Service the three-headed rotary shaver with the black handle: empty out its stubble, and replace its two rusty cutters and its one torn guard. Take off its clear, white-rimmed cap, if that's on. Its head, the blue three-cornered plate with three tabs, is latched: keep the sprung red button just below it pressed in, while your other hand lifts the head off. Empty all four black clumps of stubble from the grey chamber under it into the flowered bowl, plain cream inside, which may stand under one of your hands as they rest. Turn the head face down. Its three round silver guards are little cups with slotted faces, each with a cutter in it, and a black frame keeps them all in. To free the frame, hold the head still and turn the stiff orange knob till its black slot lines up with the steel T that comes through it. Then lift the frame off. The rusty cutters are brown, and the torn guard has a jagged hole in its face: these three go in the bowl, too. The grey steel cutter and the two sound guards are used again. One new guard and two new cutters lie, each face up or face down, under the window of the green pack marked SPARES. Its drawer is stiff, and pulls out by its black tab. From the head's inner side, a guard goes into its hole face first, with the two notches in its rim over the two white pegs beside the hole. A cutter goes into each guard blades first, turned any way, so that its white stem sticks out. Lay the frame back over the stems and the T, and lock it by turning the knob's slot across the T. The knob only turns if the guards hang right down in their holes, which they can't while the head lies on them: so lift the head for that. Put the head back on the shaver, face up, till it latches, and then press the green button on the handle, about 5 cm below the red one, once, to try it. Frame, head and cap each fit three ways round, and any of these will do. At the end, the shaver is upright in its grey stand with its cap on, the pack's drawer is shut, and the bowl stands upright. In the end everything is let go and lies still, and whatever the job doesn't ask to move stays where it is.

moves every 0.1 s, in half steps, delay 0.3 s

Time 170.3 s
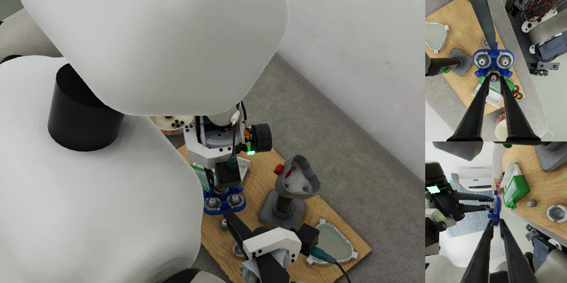C556 R503676339459526588503596473007e503652264 L501679353503596471401498484014e471613384

L500500500500500500493
L500498500500500500493
L499488504
L500476506
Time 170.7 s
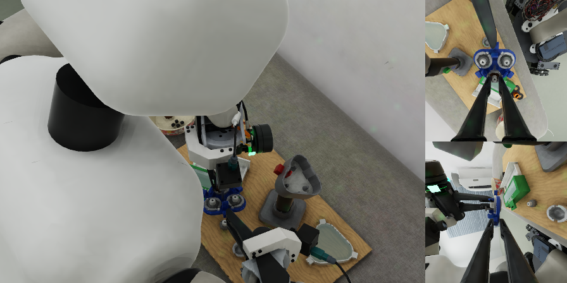C556 R503676339459526588503596473007e503652264 L502679353503596471401498484008e471612383

L501470508
L501470510
L502482506
L503494501e506488498
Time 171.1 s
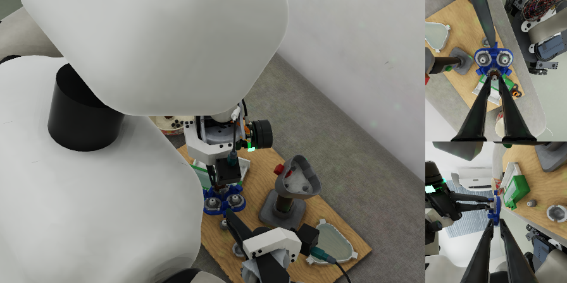C556 R503676339459526588503596473007e503652264 L501676353503596471401498484008e471610384

Le505490496
hold
hold
hold
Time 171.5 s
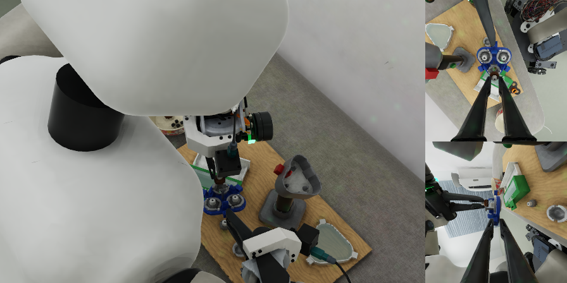C556 R503676339459526588503596473007e503652264 L501673354503596471401498484008e470608385

L500504521506498498493e493500504
L493520576523492495493e474502519
L476534638544484492493e453506530
L451538671554480493493e436508535
L430532675556482497493e431506532
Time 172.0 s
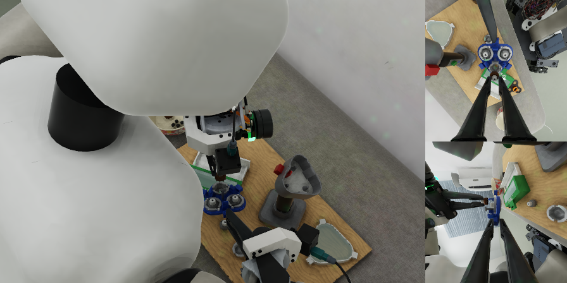C556 R503676339459526588503596473007e503652264 L501674358505597475401501483008e469607386

L423520646547486504493e438504524
L444510593531490505493e460504513
L474504538513494502493e483502505
L494502506
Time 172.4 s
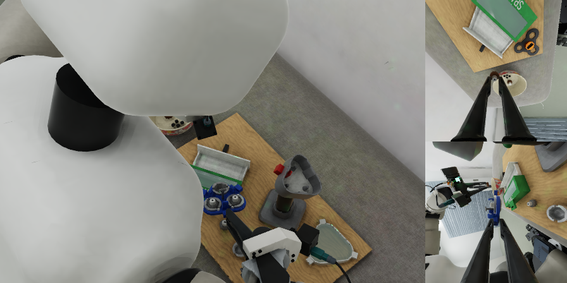C556 R503676339459526588503596473007e503652264 L491680392510599514404513475008e458608392

hold
hold
hold
L481510500503500501493e490504501
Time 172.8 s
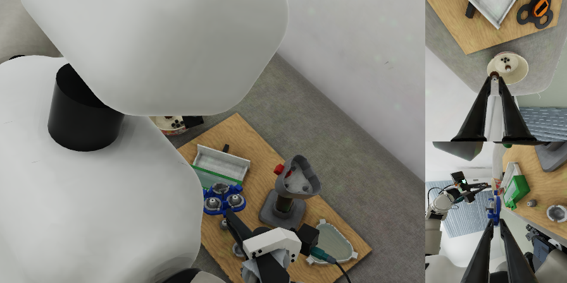C556 R503676339459526588503596473007e503652264 L486681400508597524405515473008e453609393

L450524501509500501493e474510504
L439524500509498503493e470512505
L466512498e482506504
L492504501
hold
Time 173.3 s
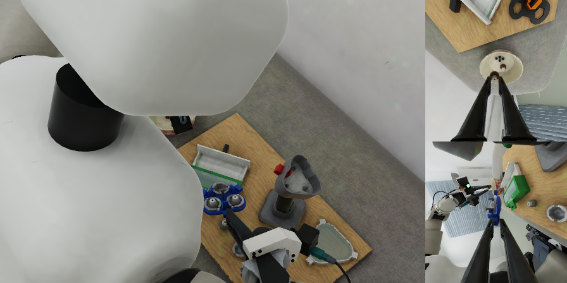C556 R503676339459526588503596473007e503652264 L480683400508596528405515473008e451610393

hold
hold
hold
L500512500
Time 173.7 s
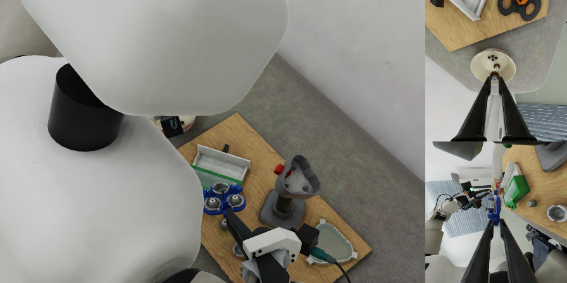C556 R503676339459526588503596473007e503652264 L477684400506596529405515473008e449611394

L500524500
L500528500
L500518500
L500520500
L502524499e498526494
L499524498e496526493
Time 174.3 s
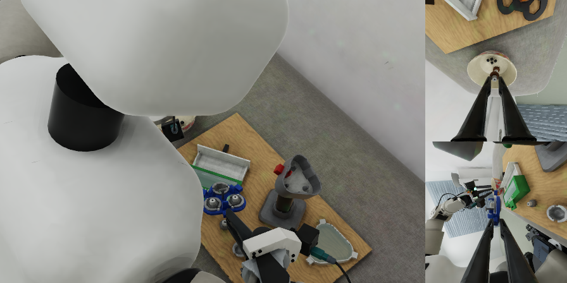C556 R503676339459526588503596473007e503652264 L477689400506596529405515472008e451614393

L497522499
L500512500500500500514
L502504499499500498510
L502500499499500498506
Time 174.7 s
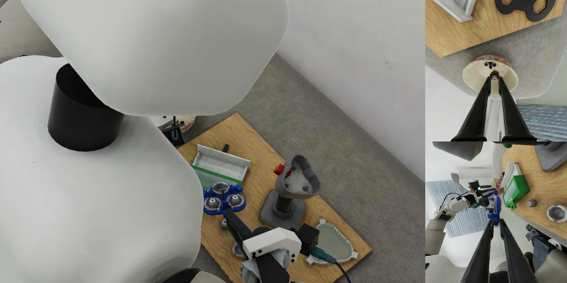C556 R503676339459526588503596473007e503652264 L477693400506596529405515473008e451617392

hold
hold
hold
L500480500
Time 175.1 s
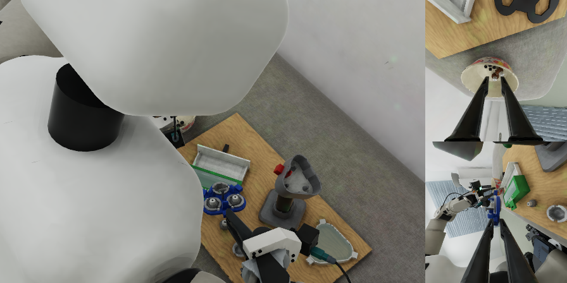C556 R503676339459526588503596473007e503652264 L477694400507596529405515472018e451618391

L499460498
L503452501
L503452501
L503472501
L503490501
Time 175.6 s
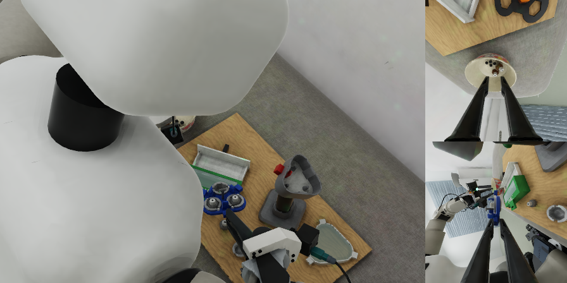C556 R503676339459526588503596473007e503652264 L477689400507596528405515473017e449615393

hold
hold
L507498496498504501500e504498499
L525498479491512497500e514498498
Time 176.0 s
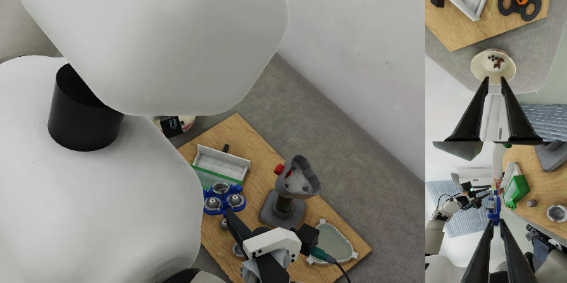C556 R503676339459526588503596473007e503652264 L477685400507596528405515473017e447612394

L547496458481524493500e526496496
L559490441475534493500e536492495
L563484428468540493500e543488491
L560478418467544496500e548486487
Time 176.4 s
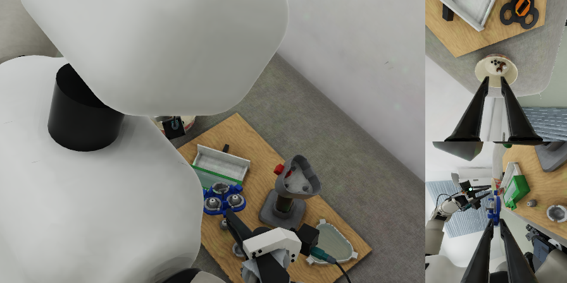C556 R503676339459526588503596473007e503652264 L481684396510597522404515478017e449611393

L553474414468546500500e550484484
L539472416470544503500e549482482
L526472424475540506500e545482482
L517474440481534506500e536484482
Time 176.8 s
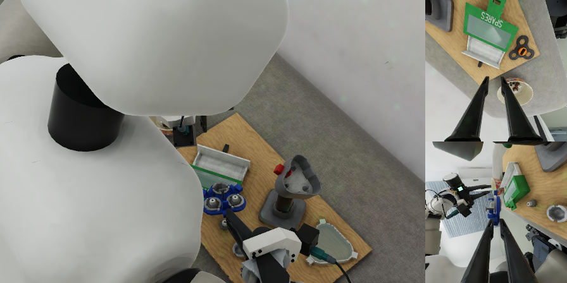C556 R503676339459526588503596473007e503652264 L494681380516598494401517504017e458609391

L507480456485526507500e527486485
L503488476491516505500e516492491
L502496493499506503500e507496496
hold
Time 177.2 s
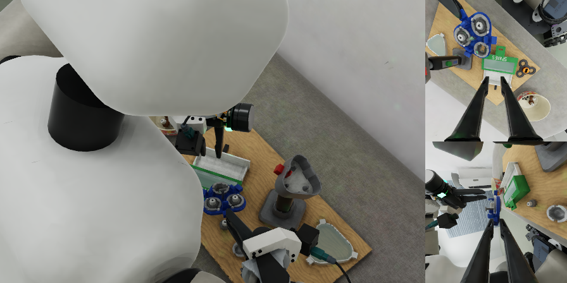C556 R503676339459526588503596473007e503652264 L499676364508596472405515527017e466606388

hold
hold
hold
R501500516e500504515
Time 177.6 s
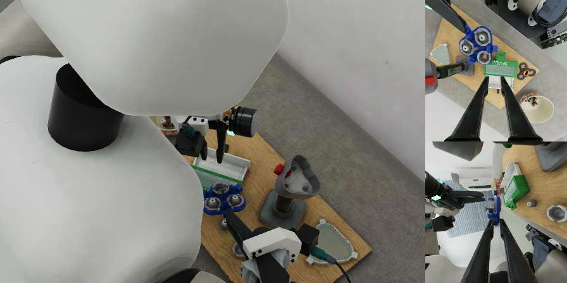C556 R503676339459526588503596473007e503653265 L499675362505595470406514531017e468605387

R502502546499498496494e500510546
R499498555499496496494e498510553
R500494532e499504530
R501498508
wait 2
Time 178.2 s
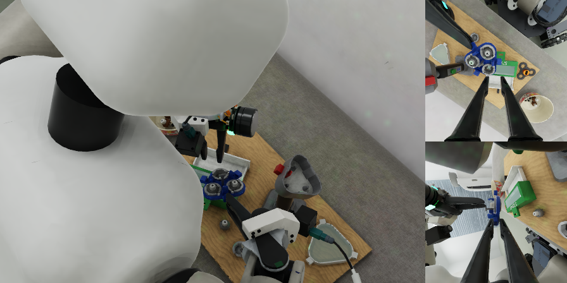C556 R503676347458527587505596472007e503654271 L499675362505595470406514531017e468605387

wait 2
L501508497498502501493
L501516496499502503493
L499520492499502504500
L498514494
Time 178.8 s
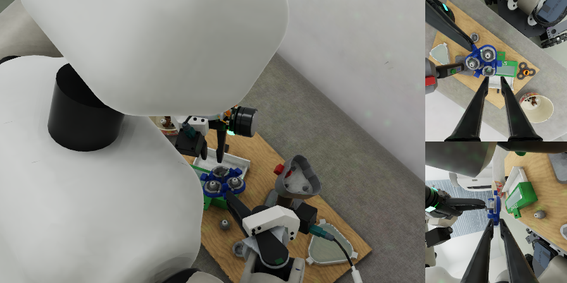C556 R503676347458527587505596472007e503654271 L499675363505595470406514532016e468605387

L498512494
L498514494
L498516492
L498512494
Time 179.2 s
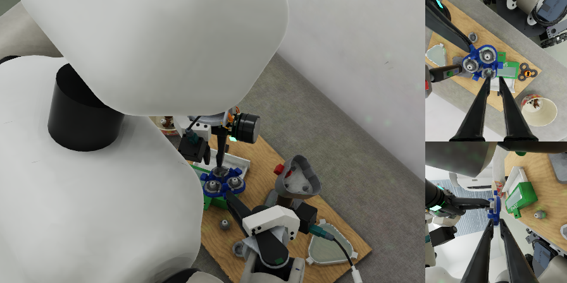C556 R503676347458527587505596472007e503654271 L500678362503595470406513532011e470607385

L499506498498500501490
L499502498498500501490
hold
hold
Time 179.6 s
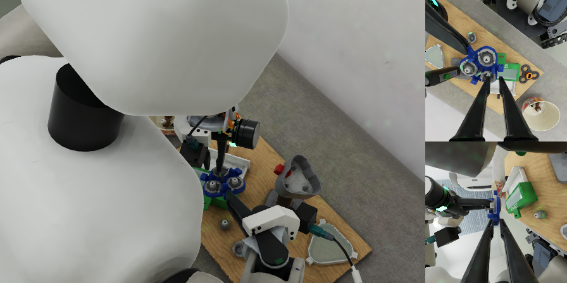C556 R503676347458527587505596472007e503654271 L500680361503595470406513532007e470609385

hold
L496490501
L497478505
L501472508
L501470508
L502482506
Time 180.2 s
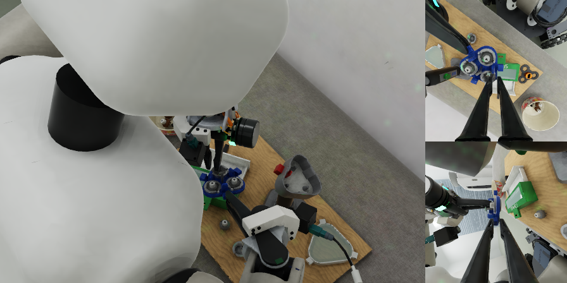C556 R503676347458527587505596472007e503654271 L499679361502595470406513532002e470608385

L503494501e506488498
Le505492496
hold
hold
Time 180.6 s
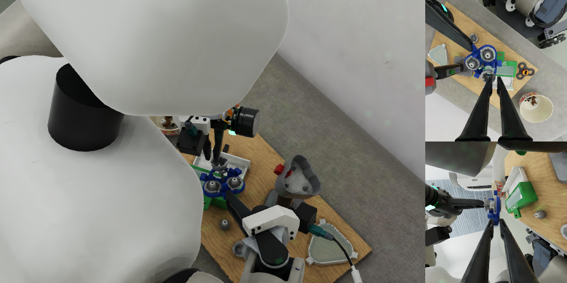C556 R503676347458527587505596472007e503654272 L499675362502595469406512532002e469605386

hold
L503504516501494496499e490504507
L502520560503480484499e463516522
L486540616511466474499e431532534
L451552656519458473499e408536535
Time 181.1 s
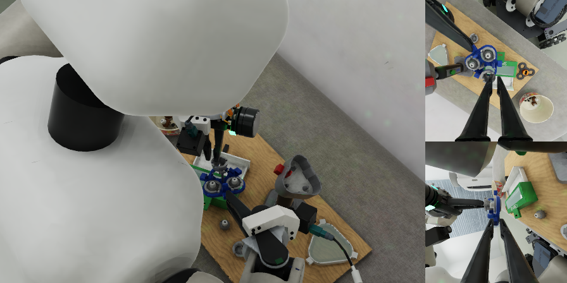C556 R503676347458527587505596472007e503654272 L499675363503595470406513532002e468605387

L412552664525460479499e400530528
L392540641526470490499e411520516
L415522588518482496499e441510506
L462508533508492499499e475504502
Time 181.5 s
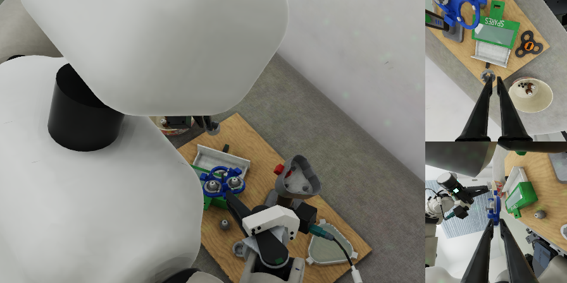C556 R503676347458527587505596472007e503654272 L493682389526595484405529512002e455609392

L493502504
hold
hold
hold
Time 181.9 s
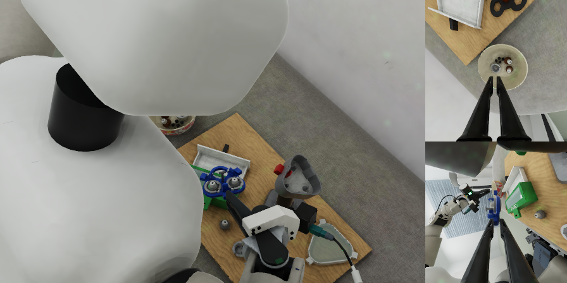C556 R503676347458527587505596472007e503654271 L480686405531595497405531505000e444612394

R505492494 L505502490498500501514
R510482491 L510502480497500503510
R511480488502498499494 L514502472497500503506
R509480489 L515500474
R509482489 L515500474498500501500
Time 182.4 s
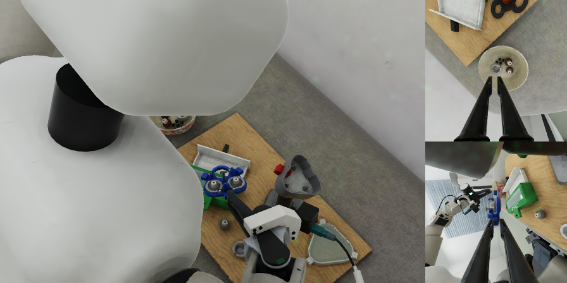C556 R504675347458527587505596473007e503654271 L481687403530595497405530504008e445612394

R509482489502498499494 L515500474497500503500
R511480488 L517500476
R508486491 L514498483
R506488492503500501494 L511498482498500501500
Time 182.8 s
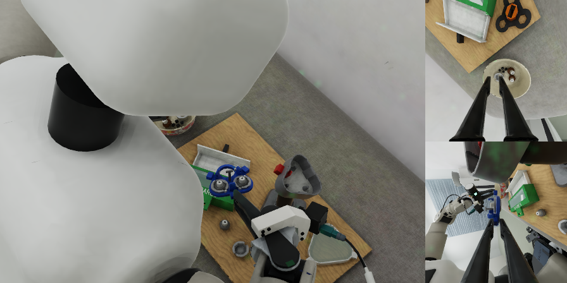C556 R506671344458526587506596474007e505653268 L483687398528596495404528504011e446612394

R509484489 L512498477497500503500
R511480488 L515500474
R511480488502498499494 L515500474498500501500
R511482488 L512500473497500503500
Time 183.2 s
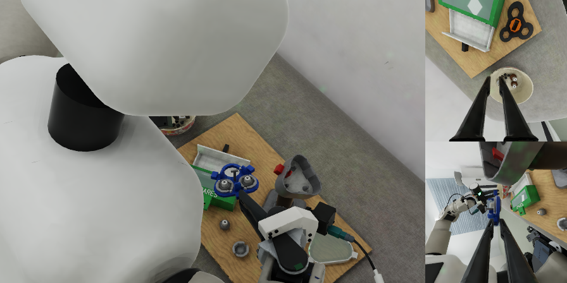C556 R508667342457525587506597475007e506652266 L485687393526596494404526503011e448613393

R511482488 L512500471
R508482487502498499494 L512500471497500503500
R505488490 L509502481
R508490491 L509502481
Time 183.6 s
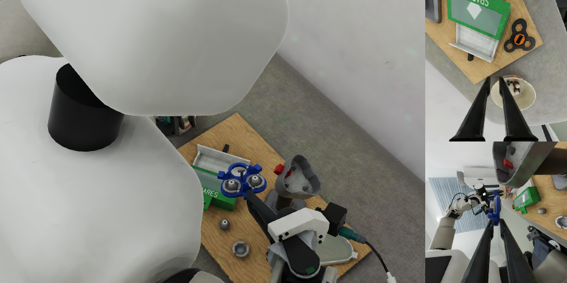C556 R510663340457524587506597477007e507651264 L488687388524597493403525503011e451614393

R510488491 L507502477499500503500
R510486491 L507502470497500503500
R510486491 L510504472497500503500
R511488488502500499494 L510504472497500503500
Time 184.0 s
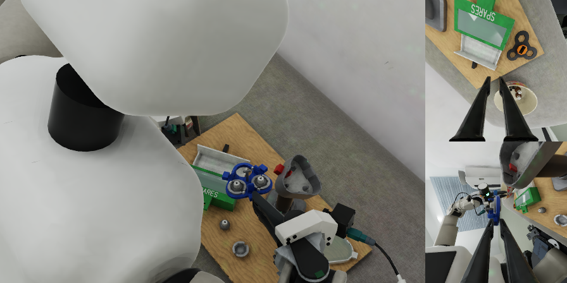C556 R512660338456523587507597478007e509651262 L490687383523597492403523502011e453614392

R511488488 L510502472497500503500
R509486489 L507502470497500505500
R506490492 L506502479
R506496494 L506502479
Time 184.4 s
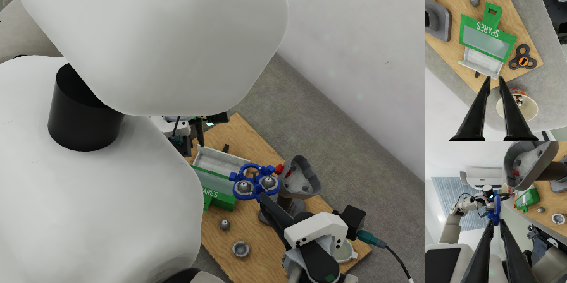C556 R515657336457523587507597479007e510650261 L492688378521597490402521502011e456616391

R508496491 L507502475497500503500
R510494491 L507502470
R510494491 L508502472499500503500
R508496491 L507502470497500503500e525500488
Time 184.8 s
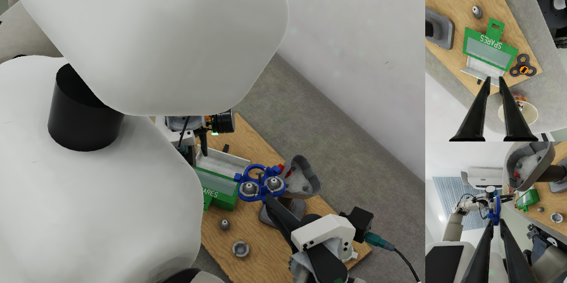C556 R516655334457522587507597479007e511649259 L493688373518598489402519501011e458617390

R508496491497500499494 L507502470497502505500e525498488
R510494491 L511500474
R506496494 L509500482
R508496491 L506502479499500503500
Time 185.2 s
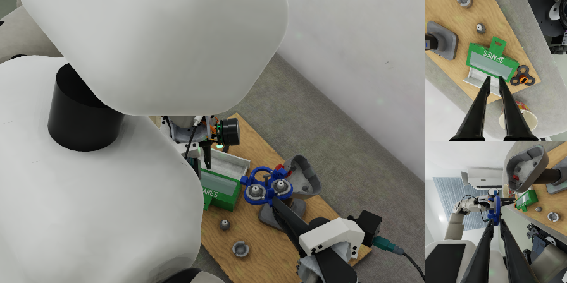C556 R519654332457523587508597478007e512648258 L495689366515598487401515502011e462618387

R513496488499500503494 L507502475497498503500
R515498487 L506500473497500503500
R515498487496502501494 L506500473499500504500
R515496487 L505500471
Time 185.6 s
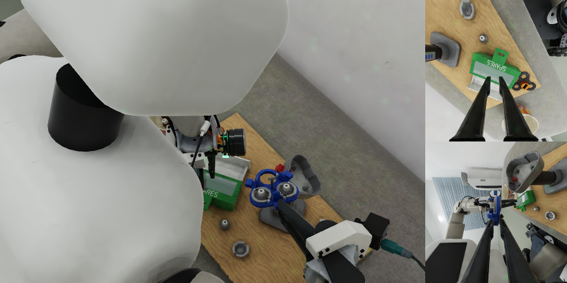C556 R520653331457523587508597478007e513647257 L497689362514598486401514502011e465619386

R515496487 L507502470497500503500
R517498486498500501494 L507502470e522500483
R512498490 L505500482499500503500e519496488
R513498489498502501494 L505500484501500504500
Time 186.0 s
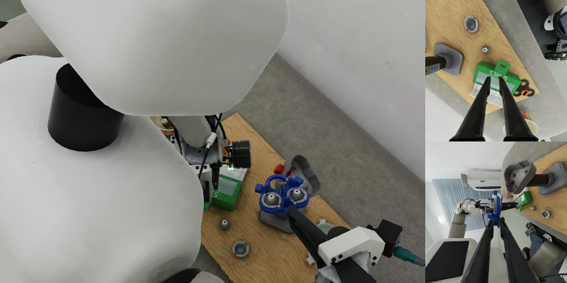C556 R524652328458525587507597476007e514646256 L498689356511598485401512501011e468620383

R516498484 L505502477
R520498483496500501494 L507502470499500503500
R520498483497500503494 L505504471497500505500
R520496483497502503494 L506504473
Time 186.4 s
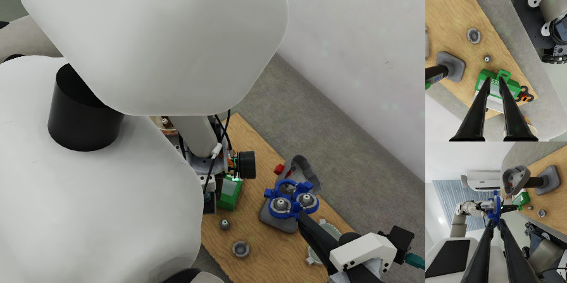C556 R527652325458526587507597475007e515644254 L499689351509598485400509501011e471621380

R519498486 L506504473499500503500
R510500491 L507504475499498503500
R503500497 L506506479
L507508481501498502500
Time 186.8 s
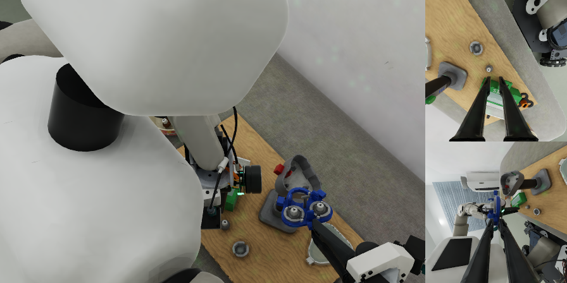C556 R531651322458527587505596473007e516643253 L500690346506598483400507501011e474622377

L507506481
L505504484501498502500
L507506487
L507506489501498502500
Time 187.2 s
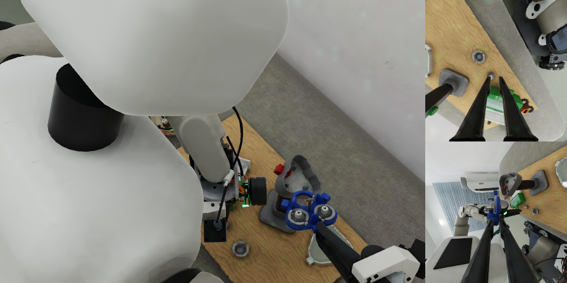C556 R532651322459527587505596473007e517642253 L501691341505599484400505500011e475624373

L507504489499498504500
L508504491
L508504491
L506504492501498502500
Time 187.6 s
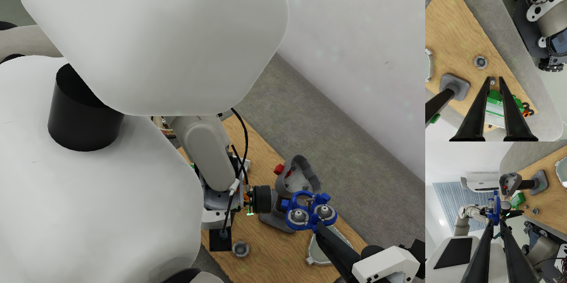C556 R532651322458527587505596473007e517642253 L503692339504599484400503499011e477625370

L504504492
L504502492
L505502494501498502500
L505502494
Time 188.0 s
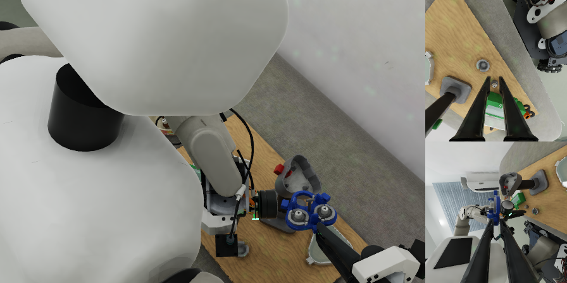C556 R532651322458527587505596473007e517642253 L504693337502599484400502498011e478626368

L503502495
L503502497
L503502497500498500500
L503502495
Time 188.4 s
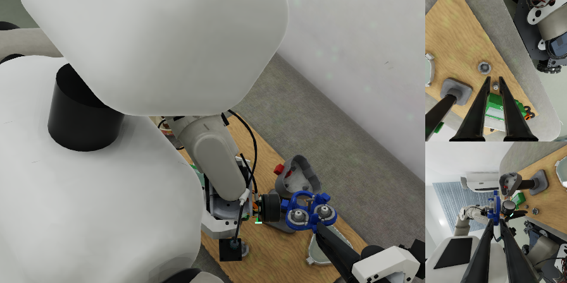C556 R532651322458527587505596473007e517642253 L505693336502599485400501497011e478627366

L503502495499498503500
L505502496
L505502496
L503502495
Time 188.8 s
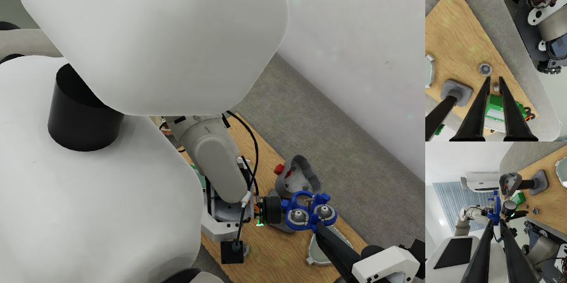C556 R532651322458527587505596473007e517642253 L505694336501599485400501497011e479627365

L503502495
L503502495500498500500
L503502497
hold
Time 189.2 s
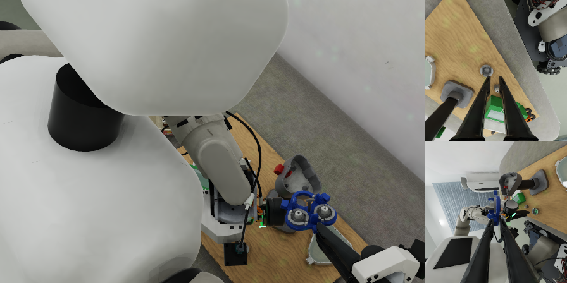C556 R532651322458527587505596473007e517642253 L506694335501599485400500496011e479627364

hold
hold
hold
L501504497500502500500
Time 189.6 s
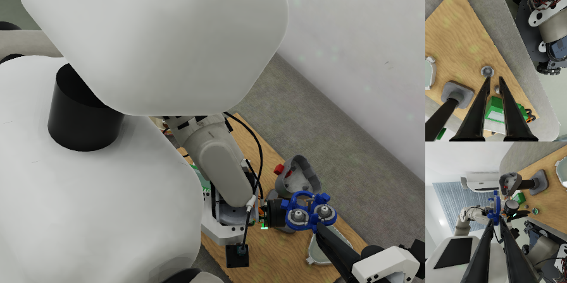C556 R532651322458527587505596473007e517642253 L507694335501599485400500496011e479628363

L502508499500504500500
L502510499501506502500
L503508501
L502506499502504499500
L500506500
